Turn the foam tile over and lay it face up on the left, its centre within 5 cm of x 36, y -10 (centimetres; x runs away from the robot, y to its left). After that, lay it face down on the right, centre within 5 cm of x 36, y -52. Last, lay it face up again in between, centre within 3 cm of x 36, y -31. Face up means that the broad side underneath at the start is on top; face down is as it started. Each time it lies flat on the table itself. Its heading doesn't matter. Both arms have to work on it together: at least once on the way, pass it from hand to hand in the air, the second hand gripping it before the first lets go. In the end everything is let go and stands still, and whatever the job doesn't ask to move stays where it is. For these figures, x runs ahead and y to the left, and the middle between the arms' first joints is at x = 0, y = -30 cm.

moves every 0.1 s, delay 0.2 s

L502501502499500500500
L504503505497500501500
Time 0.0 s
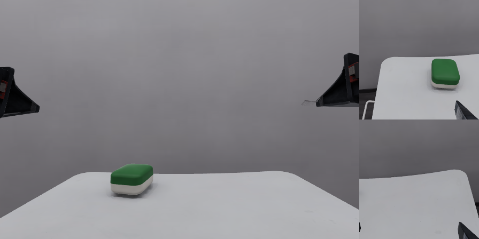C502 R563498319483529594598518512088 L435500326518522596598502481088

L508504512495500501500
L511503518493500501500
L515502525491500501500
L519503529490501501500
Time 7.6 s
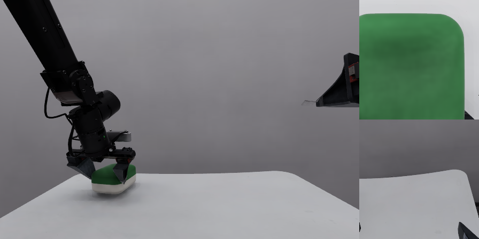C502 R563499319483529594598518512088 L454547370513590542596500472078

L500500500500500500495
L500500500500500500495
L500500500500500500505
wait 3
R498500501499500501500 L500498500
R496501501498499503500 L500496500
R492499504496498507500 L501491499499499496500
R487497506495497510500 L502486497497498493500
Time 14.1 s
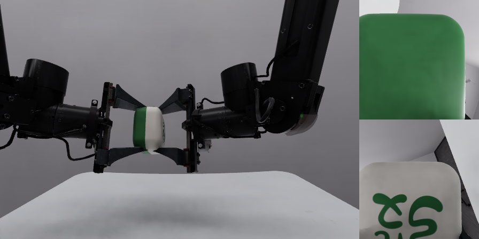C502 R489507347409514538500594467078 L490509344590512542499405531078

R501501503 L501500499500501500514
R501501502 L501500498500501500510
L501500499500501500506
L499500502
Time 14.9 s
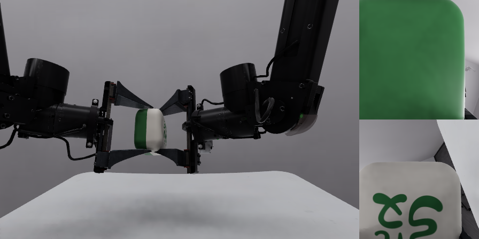C502 R489508349410515541500594466078 L490508342591512539499405531087

R503498497 L476498492
R505499497 L469497487
R504499498 L478498490
R500499498502498497500 L482500491
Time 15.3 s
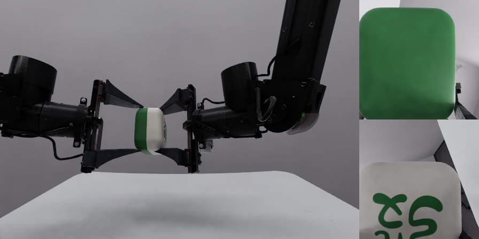C502 R490507347410515540501594466078 L482507340590512542498405531087

R497498498504497494500 L480502490499501502500
R492500498506494488500 L476504491500501507500
R489503498507493484500 L478506492500502512500
R485508497507492481500 L475510491500502517500
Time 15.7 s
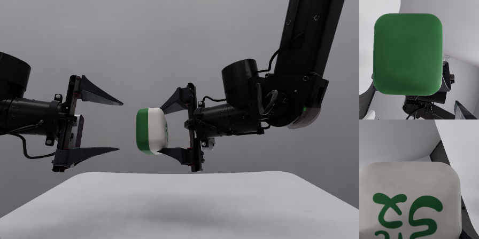C502 R489507348410520538509595470077 L474506338590514542501404530087

R484512497507492480500 L471512489500502521500
R483516498508492479500 L469514486500502523500
R484517499508493479500 L467515486500502523500
R484519499508493479500 L466514486500502523500
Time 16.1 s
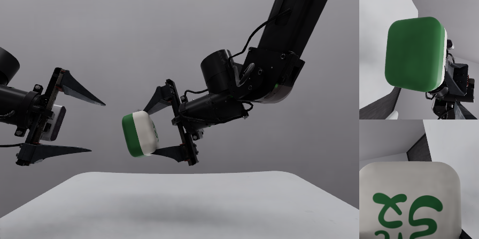C502 R482509347413538531534592482077 L463508336584534542524407527087

R484523499507493479500 L466512487500502523500
R485523499507493479500 L466511487500502523500
R485522499508493479500 L466511487500502523500
R485521499508493479500 L466510488501502523500
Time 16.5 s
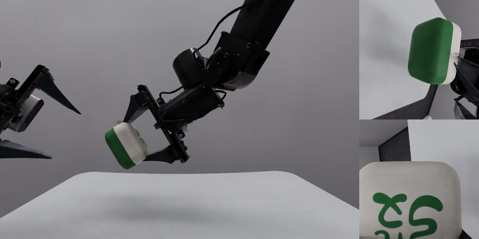C502 R475514347422556527557582495077 L449512333572556542550417525087

R485521499508493479500 L466509488501502523500
R486521499508493479500 L466508489501502523500
R486521499508493479500 L465508489500502523500
R487521499507493479500 L465507489500502522500
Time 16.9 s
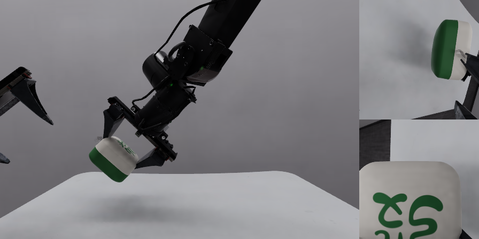C502 R467520347435571527575565510077 L435515329553573543573435521087

R487521499507493479500 L465507489500501522500
R488520499507493479500 L465507490501501522500
R490518499507494480500 L468507491501501521500
R495514499505496485500 L478506492499501514500
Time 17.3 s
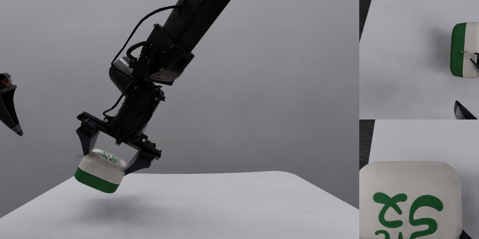C502 R459527346451582528587544524077 L421517327531584545588457519087

R498513500505496486500 L482504494500501514500
R497513502506496486500 L483504495500501515500
R497513501506496486500 L484504495500501514500
R499512498505496486500 L487504496500501513500
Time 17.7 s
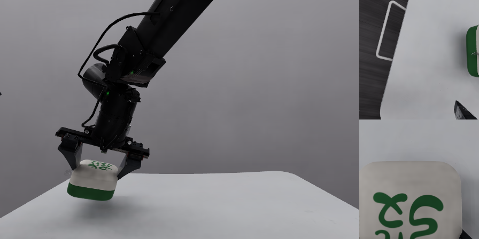C502 R456531346463587532591526533077 L412518325514588546595475518087

R501510500505497486500 L490503497500500513500
R502510501505497487500 L492503497500500512500
R503509500504498490500 L493502498500500509500
R504509500503498491500 L495502498500500508500
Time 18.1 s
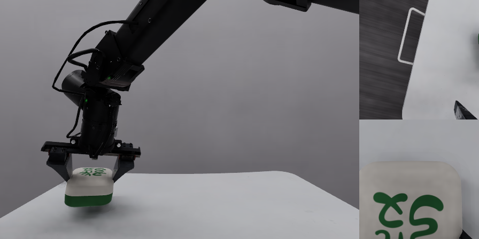C502 R453535346474590535591511540077 L408519324501588547598491516087

R504508501503498490500 L496502498500500507500
R504507501503499493500 L497502498499499505500
R505506499502500495500 L498502499
R504503500501501497514 L499502499
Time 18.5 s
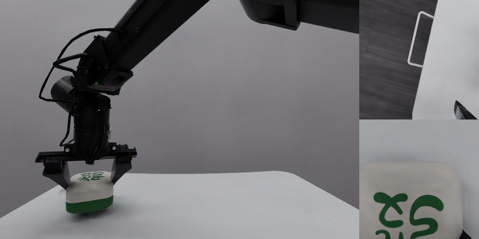C502 R453537346480591537590502543077 L406519324494587548599499515087

R503502501501501498511 L499502499
R503502501501501498507 L499502498
R503502501 L499502499
R503502500
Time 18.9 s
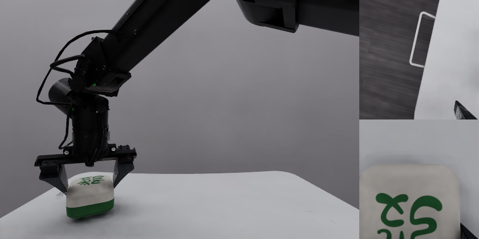C502 R453538346481591537590501543087 L406519324493587548599500515087

R503502500
R502502500
R502502500
hold
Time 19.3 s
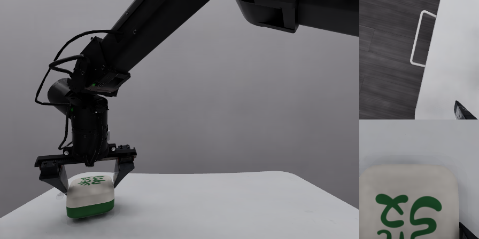C502 R454538346482591538590500543087 L406519323493588547599500515087

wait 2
R501499500
R501497500
R501493499
R500488499
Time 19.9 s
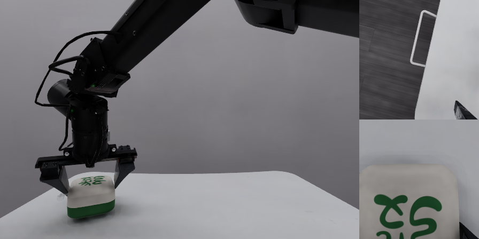C502 R454538346483591538590499543087 L406519323493588547599500516087

R501475498
R500464496
R503458496501501503500 L502500500
R508461495500501504500 L504501501
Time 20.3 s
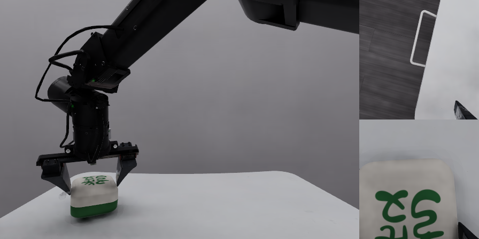C502 R456533345485591538590498543087 L406519323493588547599500516087

R519473496498502507500 L511503504500499499500
R526481498496504511500 L517505507500498499500
R528483501495505515500 L523507509500496500500
R527481503495505517500 L525507511500495500500
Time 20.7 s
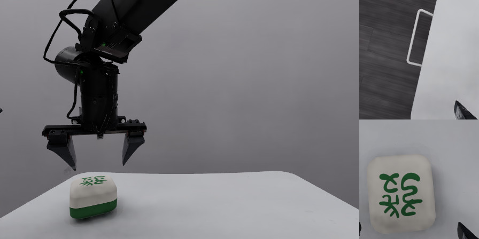C502 R464523342481591536591503541087 L410520325493588546599499515087

R522482502496504516500 L522506510500494500500
R519484500497503515500 L524506512500493500500
R521485499496503514500 L528506515501493500500
R523484500496503515500 L532507516501493499500
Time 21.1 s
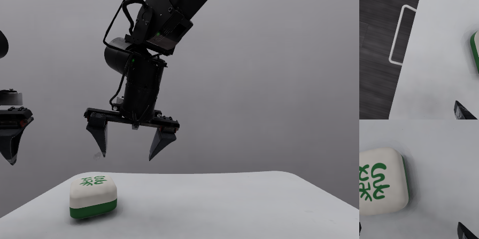C502 R476519343470590532592519533087 L420524327491589544598501520087

R513486501498502512500 L520503511502494499500
R513487501498502511500 L520503511502494499500
R518486499497502512500 L526505513501494500500
R524485500496503514500 L533508515500494500500
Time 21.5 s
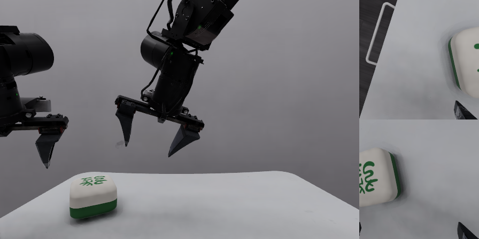C502 R486516343461587531591531528087 L430527331489589543597500525087

R515486502498502511500 L523505512501495500500
R516486500497502512500 L521504511501495500500
R520486498496502513500 L522505511501494500500
R522485501497503513500 L523505510500495500500
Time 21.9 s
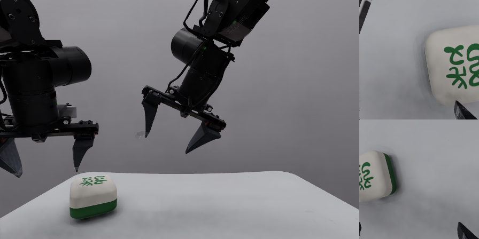C502 R495512343453583529588543521087 L441530336487590542595500530087

R512488501498501511500 L514503507500496501500
R507489499498500510500 L510502505500497501500
R508490499498500510500 L508502504500497501500
R507490499499500509500 L508502504
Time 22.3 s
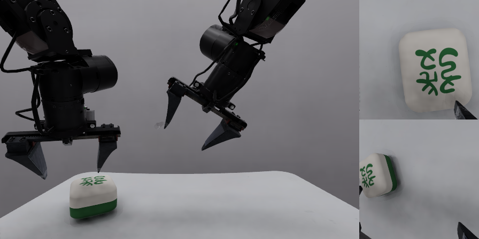C502 R504510343445579528584553514087 L449532339486590542594499534087

R505490500499500508500 L507501503
R503491499499500507500 L505501503500498501500
R502492499500500507500 L503501502
R502492500500500507500 L503501502
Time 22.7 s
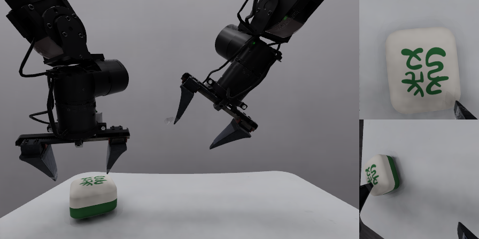C502 R508508343441576527580558511087 L453533340486590541594498535087

R502491500500499507500 L504500502
R502491500500499506500 L504500503500499502500
R499493499500499505500
R496494500500498504500
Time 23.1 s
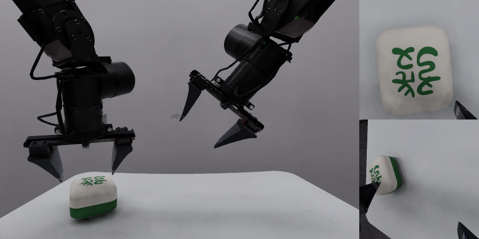C502 R511507343438574528578562509087 L455534341486590541593498536087

R495494499500498503500 L497499500
R496494500501498503500 L498499500
R496496500500498503500 L498499500
R496496500501498503500
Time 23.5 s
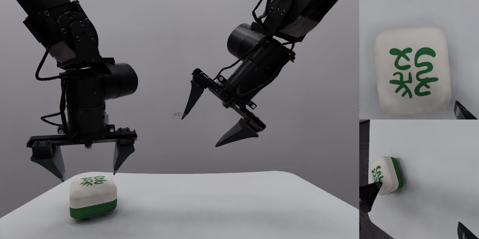C502 R511507343438573528577563508087 L455534341484590541593500537087

R497496500
R498497501
hold
hold
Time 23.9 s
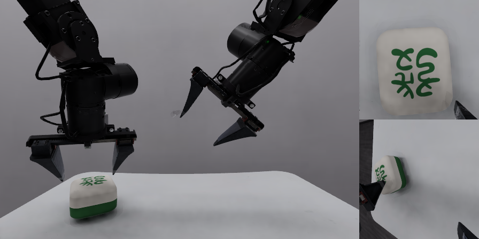C502 R511506343436572527576564510087 L455534341484590541593500537087

hold
L502505502500496500500
L505511505500492499500
L504518504500493499500
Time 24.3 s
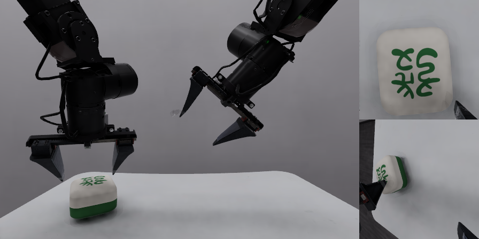C502 R510506343435571527576565510087 L455534342483590541592500538087

L502519503500495499500
L501517503
L500514502
L500512501
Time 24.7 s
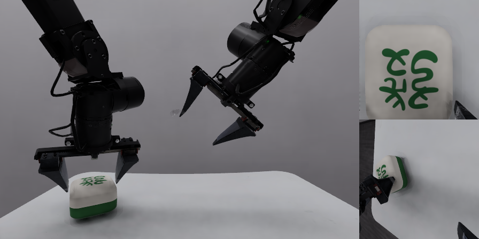C502 R510506343435571527575565511087 L456540343481590539590500544087

L500509501501499500500
L500508501
L499508501
L499509500
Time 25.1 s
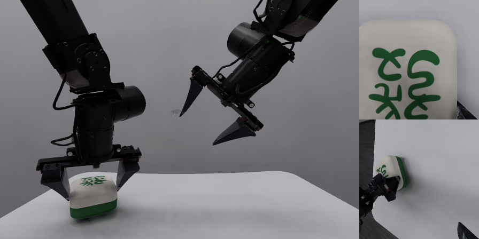C502 R510505343435571527575565511087 L456544343480590539590500545087

L500509500
L500506500
L500503500500499499485
L500502499500499499485
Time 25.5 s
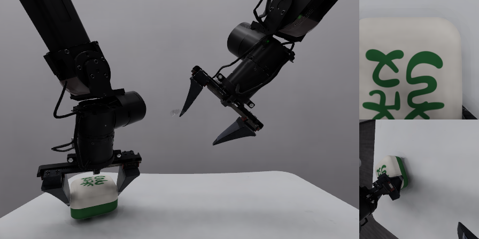C502 R510505343435571527575565511087 L456546343480590540589500545087

L500502499500500500491
L500502499500500500495
L499502499500500500495
L499501499499500500495
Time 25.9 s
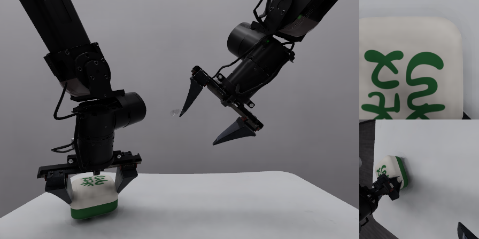C502 R510505343435571527575565511087 L456546343480590540589500545078

L500501499499500500505
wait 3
R500500499499501501500 L500498499
R501500499 L500496499500500499500
R501500500498502503500 L502490499500501494500
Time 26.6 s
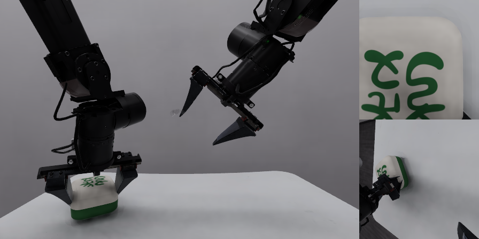C502 R510505343435571527575565510087 L456547343480590539589500545078

R501500500497502505500 L505485499501501489500
R502500500496503508500 L511479502502502483500
R502499500496504510500 L516476503503503479500
R502499500496505512500 L522474503503503477500
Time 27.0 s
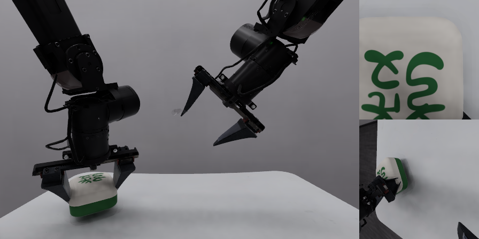C502 R511506343432568526572569507087 L457543342491592539588490546078

R502497500495505513500 L527474503503503477500
R502497501495505514500 L530474503503503477500
R502497501495505514500 L532473503504503476500
R502497501495505514500 L533473503504502476500
